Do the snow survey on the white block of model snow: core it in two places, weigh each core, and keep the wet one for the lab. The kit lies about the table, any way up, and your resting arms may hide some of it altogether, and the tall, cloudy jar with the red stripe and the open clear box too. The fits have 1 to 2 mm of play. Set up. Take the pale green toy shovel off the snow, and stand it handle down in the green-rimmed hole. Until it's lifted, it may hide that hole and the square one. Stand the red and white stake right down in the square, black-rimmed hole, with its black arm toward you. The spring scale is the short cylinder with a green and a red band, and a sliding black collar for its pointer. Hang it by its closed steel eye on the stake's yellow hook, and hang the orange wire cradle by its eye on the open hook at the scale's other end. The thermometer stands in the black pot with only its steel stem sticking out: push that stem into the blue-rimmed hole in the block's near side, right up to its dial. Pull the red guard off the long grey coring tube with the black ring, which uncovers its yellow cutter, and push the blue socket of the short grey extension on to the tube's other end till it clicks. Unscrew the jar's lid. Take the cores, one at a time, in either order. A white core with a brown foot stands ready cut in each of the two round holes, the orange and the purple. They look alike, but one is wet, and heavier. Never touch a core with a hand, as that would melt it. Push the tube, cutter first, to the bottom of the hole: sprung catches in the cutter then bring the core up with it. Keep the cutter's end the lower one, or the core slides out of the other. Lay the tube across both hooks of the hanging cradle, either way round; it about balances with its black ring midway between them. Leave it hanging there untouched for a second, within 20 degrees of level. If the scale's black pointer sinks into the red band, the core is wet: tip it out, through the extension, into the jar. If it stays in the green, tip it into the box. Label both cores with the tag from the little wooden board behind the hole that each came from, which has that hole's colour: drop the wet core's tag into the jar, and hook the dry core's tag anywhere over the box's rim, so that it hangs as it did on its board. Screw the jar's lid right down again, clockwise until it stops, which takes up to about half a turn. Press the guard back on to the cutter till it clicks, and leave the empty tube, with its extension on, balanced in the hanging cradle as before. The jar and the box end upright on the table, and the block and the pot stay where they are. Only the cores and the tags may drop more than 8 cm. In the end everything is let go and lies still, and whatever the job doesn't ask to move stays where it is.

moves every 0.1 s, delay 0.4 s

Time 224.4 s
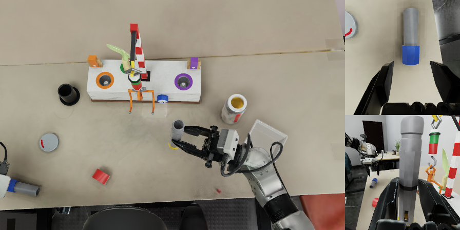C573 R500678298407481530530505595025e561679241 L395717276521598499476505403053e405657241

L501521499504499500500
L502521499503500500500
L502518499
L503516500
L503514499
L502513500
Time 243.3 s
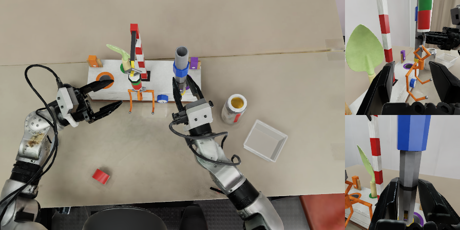C573 R503679332470484594595499531025e547691252 L468684324590492543543504410049e419686258

R502505506500504498490 L496511507501497502500
R501505505 L497510506
R500503504501502499490 L498509505500498501500
R499502503 L499508504
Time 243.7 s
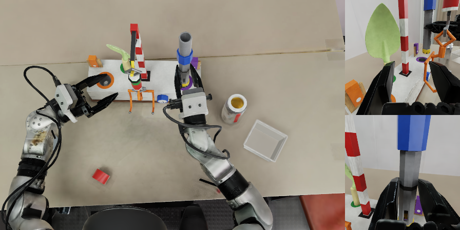C573 R506680338484487598599499516025e542692256 L464690331585493551552505415049e423687260

R498501503 L499507503500499501500
R499501503502501499490 L499507504501499502500
R499501503 L500506503501499502500
R498499501 L501504501
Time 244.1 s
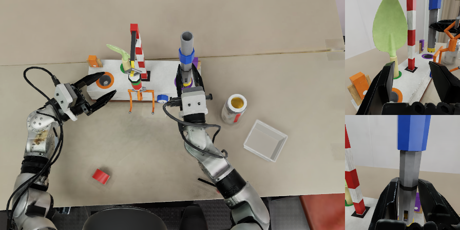C573 R506683340488488599599498512025e541693257 L462693333583494555555505417049e425688262

R497497501 L502502499
R497496500 L503501498
R497497500 L503501499
R497496501 L503501498
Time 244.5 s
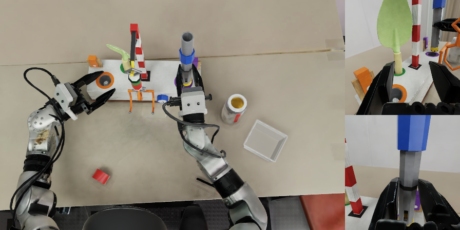C573 R507685340489488599599498511025e540693257 L461695335582494557557505418049e426688263

R497496501 L503501498
R497497500 L503500498
R497496500 L503500498
R497496500 L503500498
R497496500 L503500498
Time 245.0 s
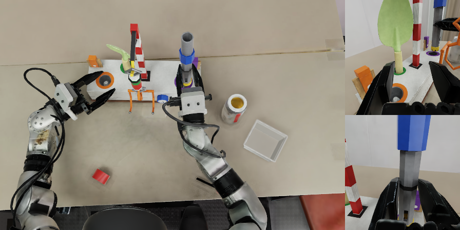C573 R507685340489488599599498511025e540693257 L461696335582494558558506419049e426688263

R497496500 L503500498
R497496500 L503500498
R497496500 L503501498
R498497501 L503501498
R499498501 L503500498
R499499500 L503500498
L502501499
L501502499
L501503499
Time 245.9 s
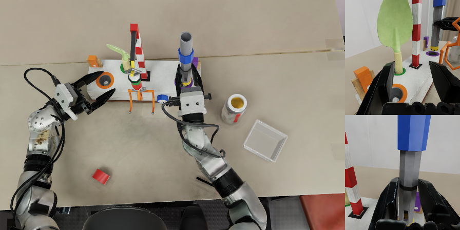C573 R506684340489487599599497511025e539693257 L461695335582494557557506418049e426688263

L501502499
L501502499
L502501499
L502501499
R498502501 L502501499
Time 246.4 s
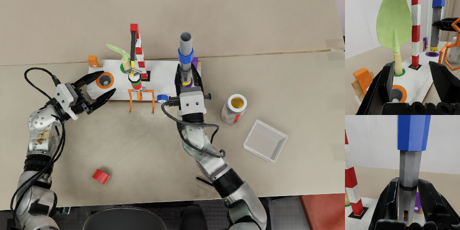C573 R506684340489487598599497511025e539693257 L462695335582494557557506418049e426688263

R496504501501500501490 L502501499
R496506501502500502490 L502501499
R498505501 L502501499
R500503500 L502501499
R501503500 L502501499
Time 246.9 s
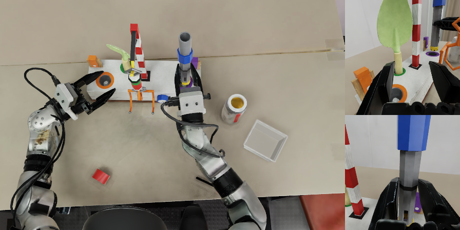C573 R506684340488487598599497511025e539693257 L461695335582494557558506418049e426688263

R501502500 L502501499
R501502500
R501502500
R501502500
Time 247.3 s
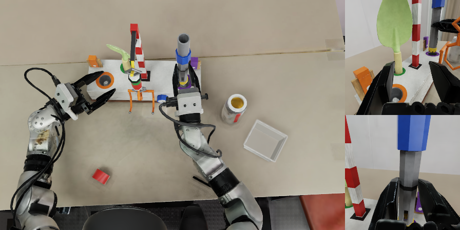C573 R505685341489484598599498511025e538694257 L462695335582494557557506418049e426688263

R501502500
hold
hold
hold
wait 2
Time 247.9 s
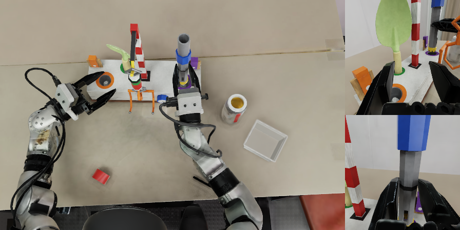C573 R505685341489485598599498511025e537694257 L462696335582495557557506418049e426688263

R500503500
R500507500
R500509500
R499509499
R499511499
R499514500
R498519500
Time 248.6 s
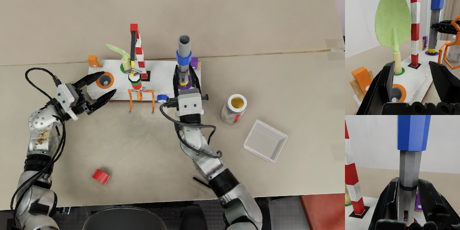C573 R505687341489485598599499511025e537694257 L462696335582495557557506418049e426688263

R498521500
R498521500
R497521500
R497517499
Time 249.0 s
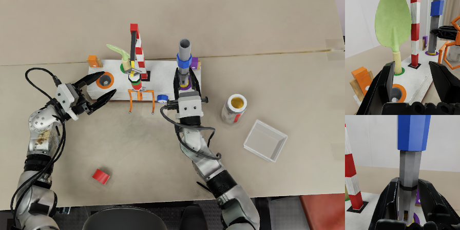C573 R505691341490485598599499510025e536695256 L462696335582495557557506418049e426688263

R498513499499500499490
R498511499498499499490
R498513500
R498509499
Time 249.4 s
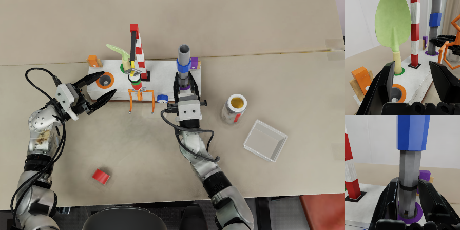C573 R505699341490485598599499510025e533697256 L462696335582495557557506418049e426688263

R498509499498500499490
R498509499
R498511500
R498513500497500499490
